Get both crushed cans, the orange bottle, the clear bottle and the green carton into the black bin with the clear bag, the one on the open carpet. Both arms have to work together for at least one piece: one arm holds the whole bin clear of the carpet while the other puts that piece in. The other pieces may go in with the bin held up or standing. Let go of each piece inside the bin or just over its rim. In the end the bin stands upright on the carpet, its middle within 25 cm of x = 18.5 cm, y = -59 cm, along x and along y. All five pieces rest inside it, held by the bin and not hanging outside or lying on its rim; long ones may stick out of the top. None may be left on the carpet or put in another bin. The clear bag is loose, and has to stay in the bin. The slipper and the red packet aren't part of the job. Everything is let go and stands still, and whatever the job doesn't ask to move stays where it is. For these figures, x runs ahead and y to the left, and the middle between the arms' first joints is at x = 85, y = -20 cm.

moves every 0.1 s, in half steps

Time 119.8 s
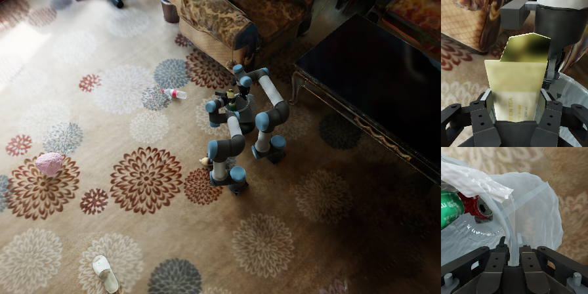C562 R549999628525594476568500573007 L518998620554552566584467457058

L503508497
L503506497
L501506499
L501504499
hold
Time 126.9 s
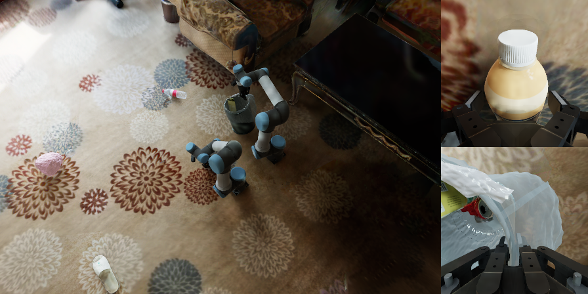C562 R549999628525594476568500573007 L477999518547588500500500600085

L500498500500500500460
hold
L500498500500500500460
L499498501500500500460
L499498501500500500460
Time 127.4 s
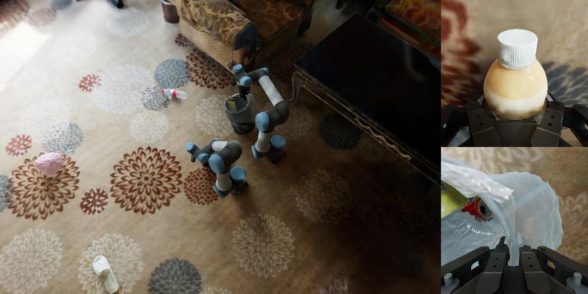C562 R549999628525594476568500573007 L477999518548588500500501600060

L499498501500500500460
L499498501501500501460
hold
hold
L500488500
L500476500
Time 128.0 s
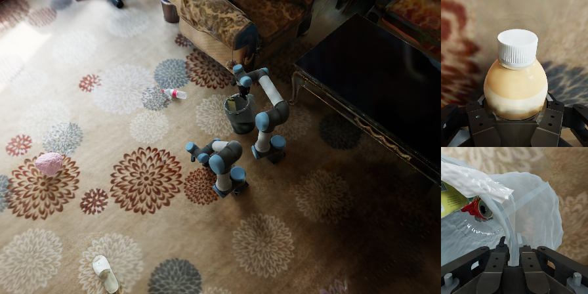C562 R549999628525594476568500573007 L476999519547588500500500600060

L500438500
L501404501
L509360517508506500490
L517328532516512501490
L531314561531524504490
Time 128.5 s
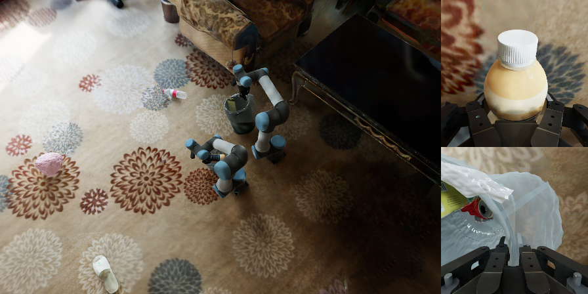C562 R549999628525594476568500573007 L477999520547588502502497600060

L542308585544536505490
L554312607556544508490
L562316619563550512490
L566320629566554514490
L568322633569556517490
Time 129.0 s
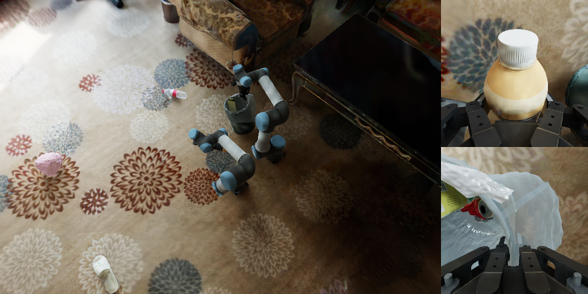C562 R549999628525594476568500573007 L484999536545588516524470592060

L569324634569556520490
L569324637569556523490
L569324637569556525490
L569322637569554528490
L569322637569554531490
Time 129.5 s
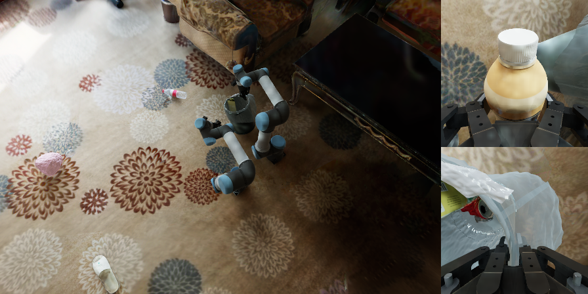C562 R549999628525594476568500573007 L494999557542584535553446566060

L569322637569552534490
L570324640569552537490
L571328641568550538490
L573338648568550541490
L576350654568548544490
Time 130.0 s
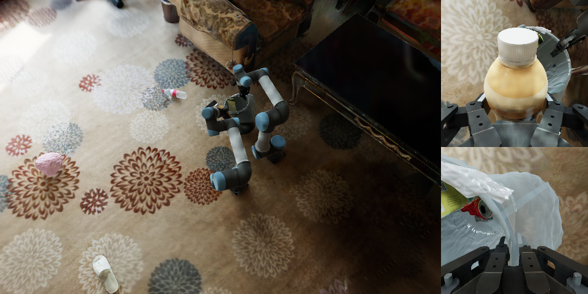C562 R549999628525594476568500573007 L505983579538576553577442527060

L581376666566546547490
L585400676566544550490
L594460673563540550490
L602514667559536548490
L594572616544526538490
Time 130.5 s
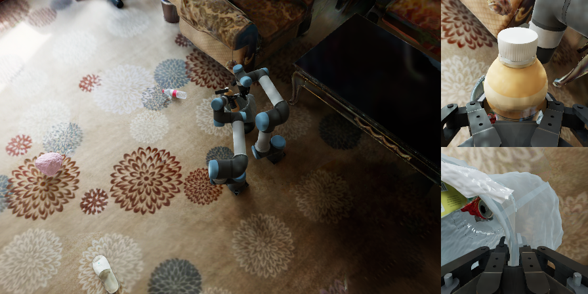C562 R549999628525594476568500573007 L516970601535565568591458494060

L584616569531518526490
L565630527518510516490
L550630499509506508490
L534608490503502506490
L522586488
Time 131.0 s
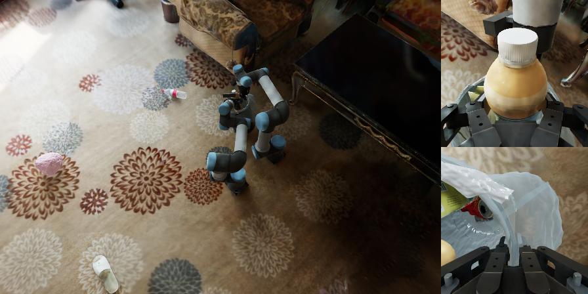C562 R549999628525594476568500573007 L527987609533559574594470482060

L514558491
L508538494
L504524498
L501516499
L500512500
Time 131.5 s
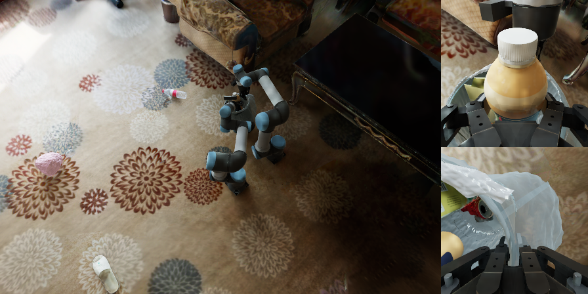C562 R549999628525594476568500573007 L529992608533559574594471482060

L500510500
L500508500
L500504500
hold
hold
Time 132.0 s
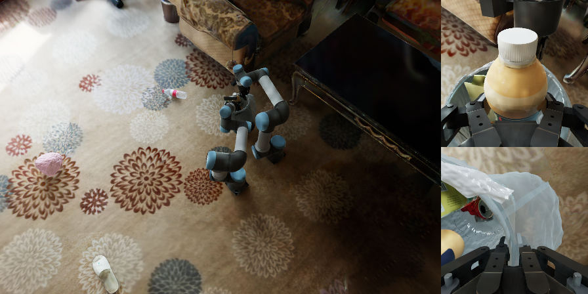C562 R549999628525594476568500573007 L529993608533560573594471482060

hold
hold
L500498500501502499525
L500498500501502499525
L500496500501500499525
L499498501500500500525
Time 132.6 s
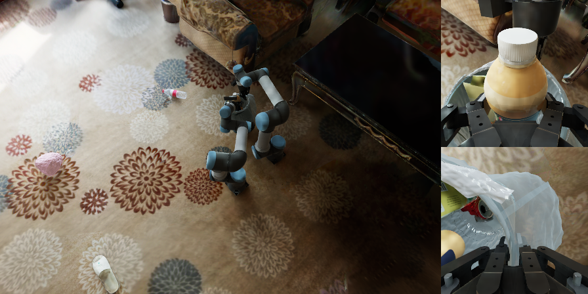C562 R549999628525594476568500573007 L529993608533559573594470481066

L494488492500500500525
L489480482500500500513
L473450456
L459422432500500503500
L414440451501508523500
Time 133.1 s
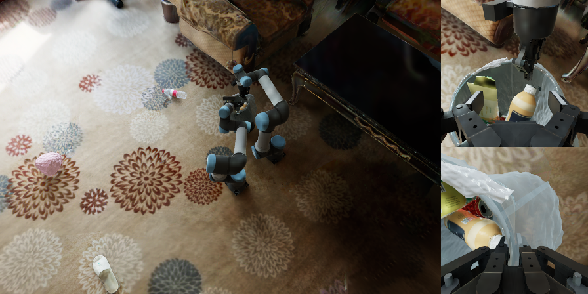C562 R549999628525594476568500573007 L526989604533560573594471481085

L374464477500516541500
L348512523498526558500
L333550564499532569500
L327580591496536575500
L325598608495538577500
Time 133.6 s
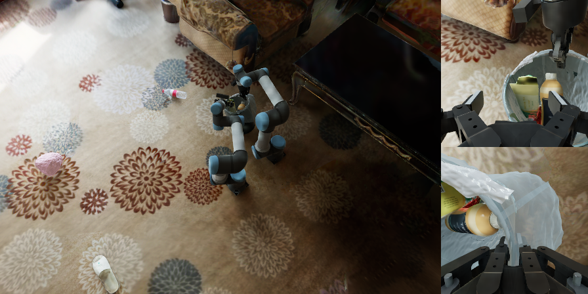C562 R549999628525594476568500573007 L507990606525567570596495471085

L322608616492540577500
L322614619489542577500
L323616622488544576500
L323618622485546576500
L323618622483546574500
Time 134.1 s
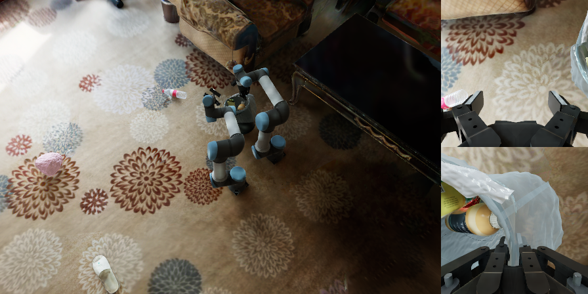C562 R549999628525594476568500573007 L479999626508578562580532449085

L323618622482548573500
L323618622479548573500
L323618622476548570500
L323618622473550570500
L323618622472550569500
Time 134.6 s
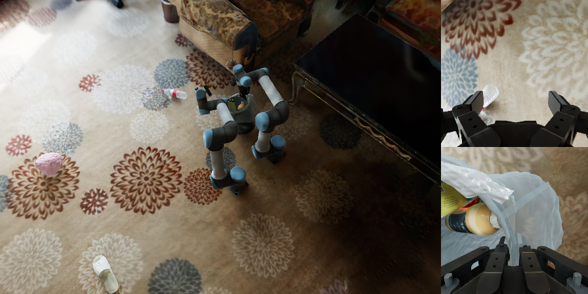C562 R549999628525594476568500573007 L453999645492585553548550428085

L323618622469552566500
L323618622467552565500
L323618622466552564500
L323618622463552564500
L331614616461548560500
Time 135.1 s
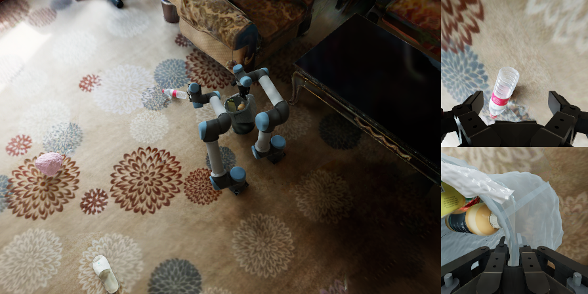C562 R549999628525594476568500573007 L427999664476587543509546412085

L339608610463546555500
L361594595465540547500
L379582582469534540500
L408562562476526529500
L430548544481520523500
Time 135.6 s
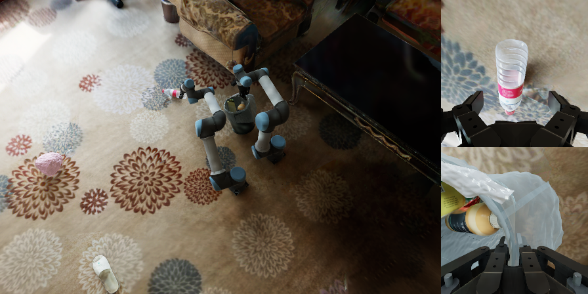C562 R549999628525594476568500573007 L408999677464586535482531406085

L456530527488512516500
L474520514492508509500
L486510506496504504500
L492506503
L494504500
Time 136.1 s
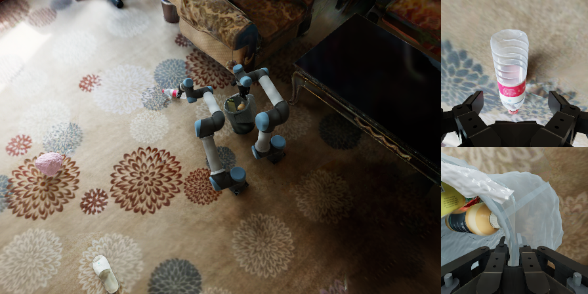C562 R549999628525594476568500573007 L403999681460586533476525406085

L496502499
L496502499
hold
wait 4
L495506509
L489514517
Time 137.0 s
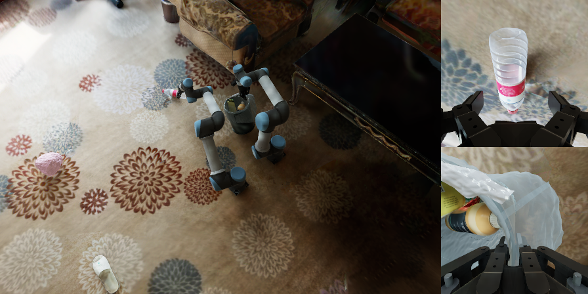C562 R549999628525594476568500573007 L402999681460586533475524406085

L476542535
L465568550
L458596554
L456616554
L462606544
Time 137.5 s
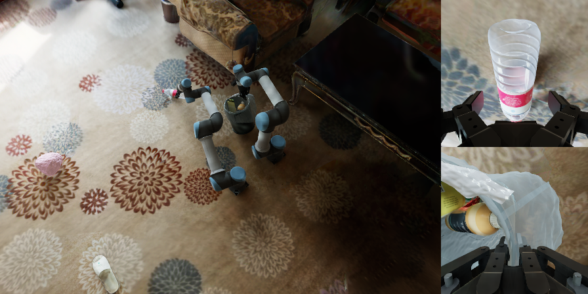C562 R549999628525594476568500573007 L397999687460586533476524406085

L472590534
L483562522
L491538513
L496520507
L500510503
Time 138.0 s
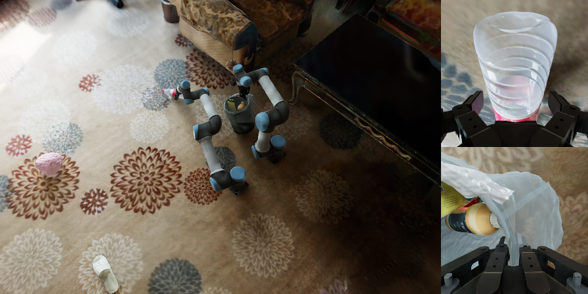C562 R549999628525594476568500573007 L394999691460586533476524406085

L501504501
hold
hold
hold
hold
L500498500500500500460
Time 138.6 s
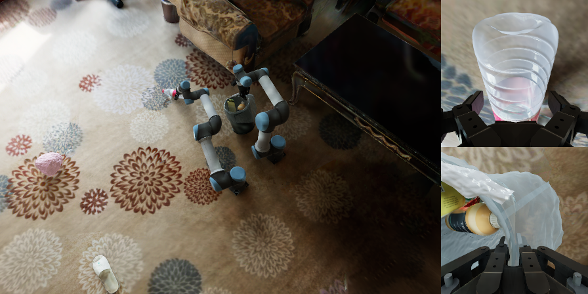C562 R549999628525594476568500573007 L394999691460586533475524406085

L500498500500500500460
L500498500500500500460
hold
L500498500500500500460
L500498500500500500460
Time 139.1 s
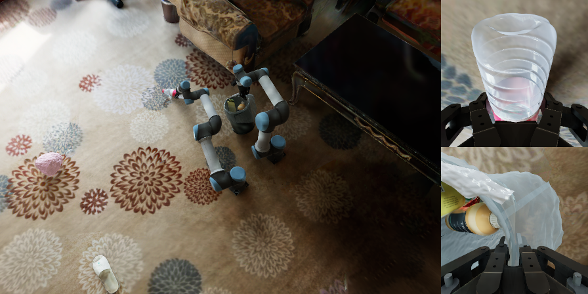C562 R549999628525594476568500573007 L394999691460586533475525406058

L500498500500500500460
L500498500500500500460
L500498500500500500460
hold
L504488493
L508476486
L521446465
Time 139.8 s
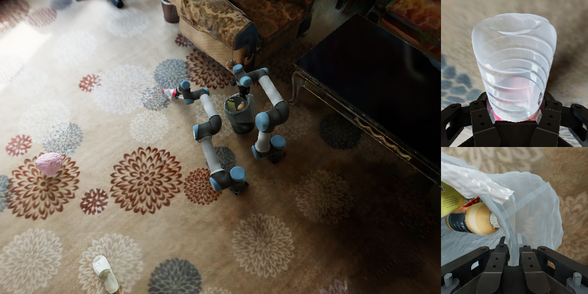C562 R549999628525594476568500573007 L394999690460586533475524406058

L535414448
L555378425504496498490
L574352411507494495490
L599336404514486485490
L618330402520478475490
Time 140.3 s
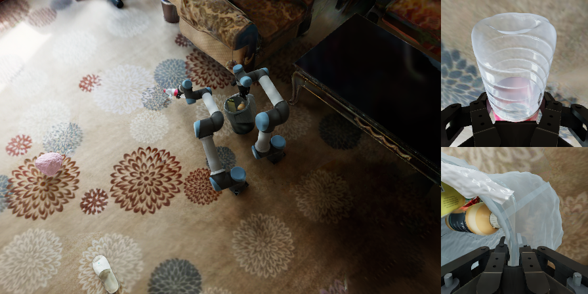C562 R549999628525594476568500573007 L402999679462586533479527406058

L636332408528468463490
L649336412533460455490
L658338417537454447490
L664340419539452443490
L666342419536450440490
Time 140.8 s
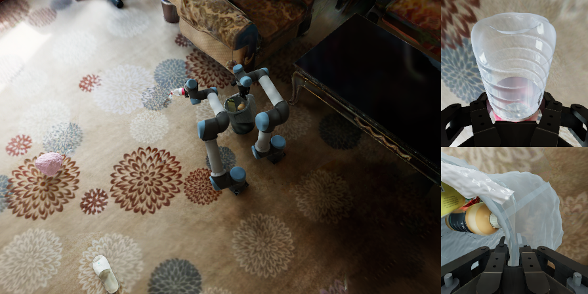C562 R549999628525594476568500573007 L421999667473587540503542409058

L668342421536450438490
L668342421531450436490
L668342421530450435490
L668342421528452434490
L668344421527452432490
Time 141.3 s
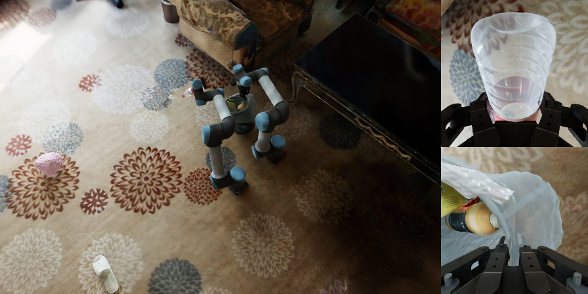C562 R549999628525594476568500573007 L448999654491585551545550425058

L668344421524452430490
L668344421521454430490
L668344421520454428490
L668344421517456429490
L671348418514456426490
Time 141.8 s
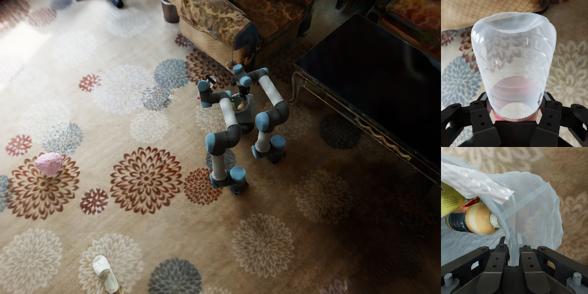C562 R549999628525594476568500573007 L472990642507579561577535446058

L672350416512456424490
L677362410509458422490
L681372406508458420490
L688402399506460419490
L695428391505462418490
